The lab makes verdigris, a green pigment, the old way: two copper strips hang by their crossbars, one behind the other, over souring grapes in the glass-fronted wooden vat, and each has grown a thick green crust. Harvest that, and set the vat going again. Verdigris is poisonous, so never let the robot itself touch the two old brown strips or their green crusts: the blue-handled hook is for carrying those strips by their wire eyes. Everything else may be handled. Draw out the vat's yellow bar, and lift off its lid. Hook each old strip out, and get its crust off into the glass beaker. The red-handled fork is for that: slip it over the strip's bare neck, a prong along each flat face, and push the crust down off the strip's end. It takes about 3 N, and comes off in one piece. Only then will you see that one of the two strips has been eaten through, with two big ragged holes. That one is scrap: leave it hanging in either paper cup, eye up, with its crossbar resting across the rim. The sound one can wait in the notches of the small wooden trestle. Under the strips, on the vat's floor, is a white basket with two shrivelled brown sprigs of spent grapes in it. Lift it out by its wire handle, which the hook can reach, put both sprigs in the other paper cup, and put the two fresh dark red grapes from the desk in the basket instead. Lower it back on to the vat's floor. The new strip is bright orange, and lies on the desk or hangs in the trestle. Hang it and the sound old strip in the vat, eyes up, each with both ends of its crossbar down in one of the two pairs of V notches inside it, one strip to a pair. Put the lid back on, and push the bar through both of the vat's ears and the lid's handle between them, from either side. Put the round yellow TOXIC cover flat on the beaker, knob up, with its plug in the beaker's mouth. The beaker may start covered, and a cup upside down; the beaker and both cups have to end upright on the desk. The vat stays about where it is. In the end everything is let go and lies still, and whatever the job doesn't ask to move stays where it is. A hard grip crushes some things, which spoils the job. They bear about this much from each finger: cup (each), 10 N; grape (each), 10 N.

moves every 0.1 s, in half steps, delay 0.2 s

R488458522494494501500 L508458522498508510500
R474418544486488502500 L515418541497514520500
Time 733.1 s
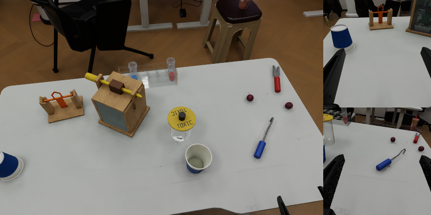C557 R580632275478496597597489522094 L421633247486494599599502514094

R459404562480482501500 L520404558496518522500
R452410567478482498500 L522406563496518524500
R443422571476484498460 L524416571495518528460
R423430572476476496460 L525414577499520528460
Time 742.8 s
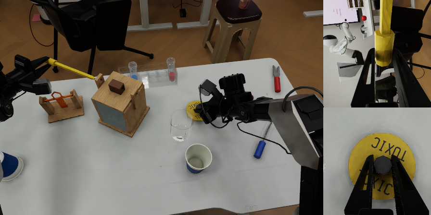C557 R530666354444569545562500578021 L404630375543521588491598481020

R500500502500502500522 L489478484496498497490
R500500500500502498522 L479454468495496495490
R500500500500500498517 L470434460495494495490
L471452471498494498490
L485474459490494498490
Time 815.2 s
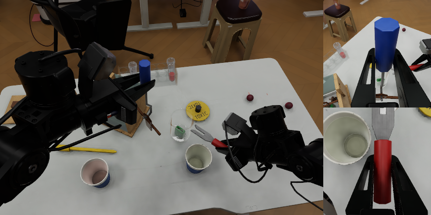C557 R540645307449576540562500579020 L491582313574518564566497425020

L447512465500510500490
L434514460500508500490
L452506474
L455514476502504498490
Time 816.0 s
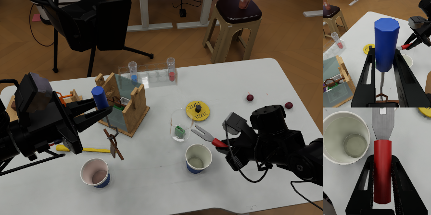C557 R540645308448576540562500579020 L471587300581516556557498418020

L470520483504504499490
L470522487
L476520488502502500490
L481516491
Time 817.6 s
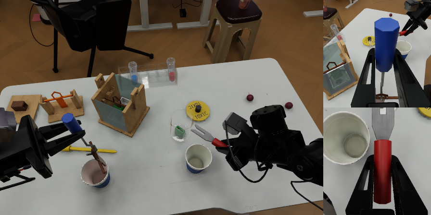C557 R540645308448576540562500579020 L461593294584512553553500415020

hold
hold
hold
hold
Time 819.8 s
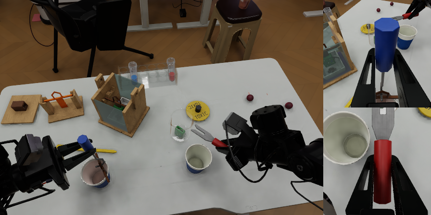C557 R540645308448576540562500579020 L461615294584512553553500415020

L526500517
L535498518
L535498520
L522498512
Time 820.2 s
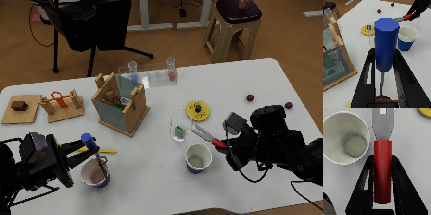C557 R540645308448576540562500579020 L464615296584512554554500416020

L511498506
L504480503
L502460502
L502438500
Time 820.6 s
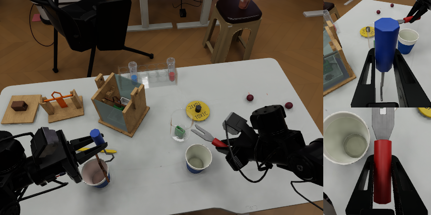C557 R540645308448576540562500579020 L467614298584512553553500415020

L502422500
L502446500
L500476500
hold
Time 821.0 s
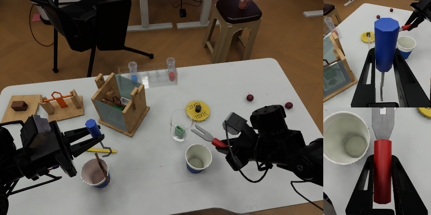C557 R540645308448576540562500579020 L467602298584511553553501415020

hold
hold
hold
hold
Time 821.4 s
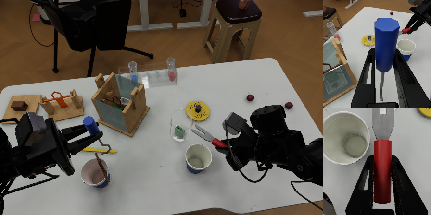C557 R540645308448576540562500579020 L467602298584512553553501415020

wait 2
L499490530500490500490
L498478559502482500490
L500470569504480499490
L501480541502490498490
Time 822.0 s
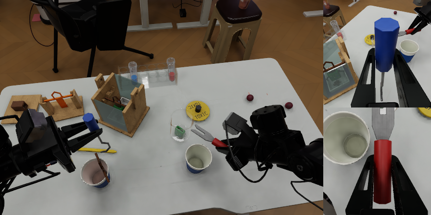C557 R540645308448576540562500579020 L466600305579512561561501421020

L501480541504490499490
L500476559502484498490
L500468569504482499490
L503482543502490500490
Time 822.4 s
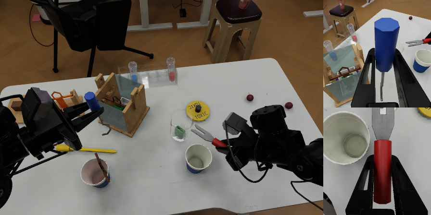C557 R540645308448576540562500579020 L466595315572510569569501428020

L503486543500490500490
L500484561500484500490
L502474573502482498490
L505486543500490498490
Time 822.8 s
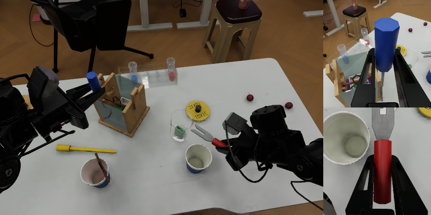C557 R540645308448576540562500579020 L465592326564510577577501436020

L504498545500490500490
L502500561500482502490
L505492568502480500490
L509500544498490500490
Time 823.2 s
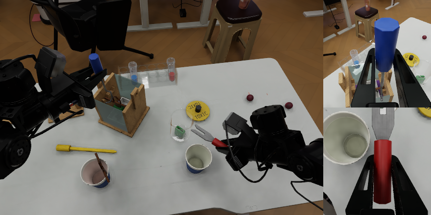C557 R540645308448576540562500579020 L465591338554510584584501446020

L508508534498492500490
L504514533498490500490
L507510530500490500490
L506508525500492500490
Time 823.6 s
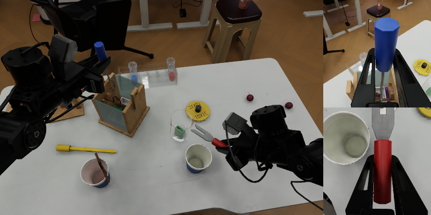C557 R540645308448576540562500579020 L465594345547513587588500452020

L507506519502496500490
L503506517500496500490
L504504515500496500490
L504502513500496500490
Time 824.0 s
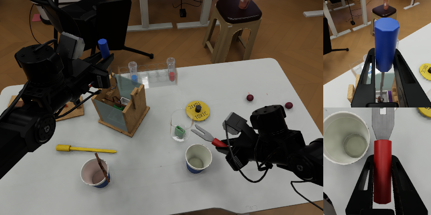C557 R540645308448576540562500579020 L466596349544513589590500456020

L504504513500496500490
L504504513500496500490
L505502509
L504498503
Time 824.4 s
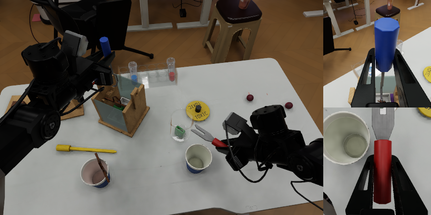C557 R540645308448576540562500579020 L466597351541513590591500459020

hold
hold
hold
hold
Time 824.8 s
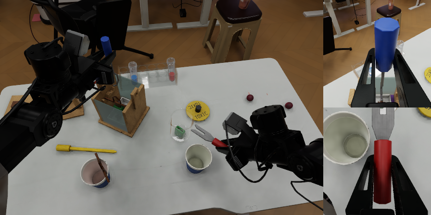C557 R540645308448576540562500579020 L466597352541513590591500459020

hold
L502530500
L502560500
L502566498498500500490
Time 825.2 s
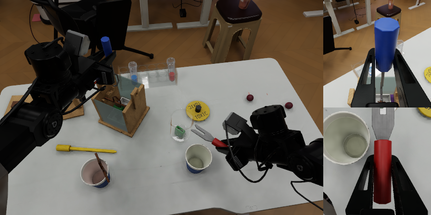C557 R540645308448576540562500579020 L466597352541511591591501459020

L502564500
L500554500
L500534500
L500512498
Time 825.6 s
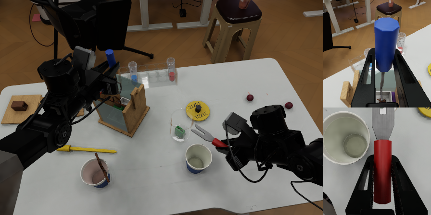C557 R540645308448576540562500579020 L467611352541513590591500459020

hold
L500496498
L490496478
L479496456
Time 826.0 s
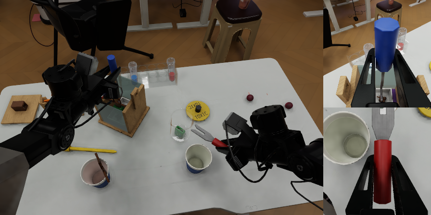C557 R540645308448576540562500579020 L467612352541514590591500459020

L484496465
L490496486
L498486500
L500478502
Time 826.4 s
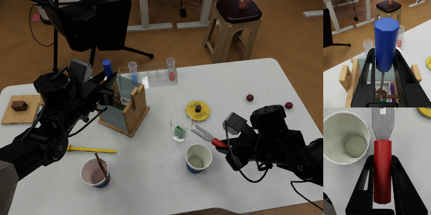C557 R540645308448576540562500579020 L465611346541513590591500459020

L499466504
L500454502
L498426500
L498402500
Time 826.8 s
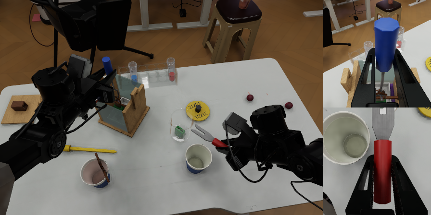C557 R540645308448576540562500579020 L465606347541515590591499459020

L498382500506500499490
L498378498508500499490
L500388486505504497490
L504396476503506496490
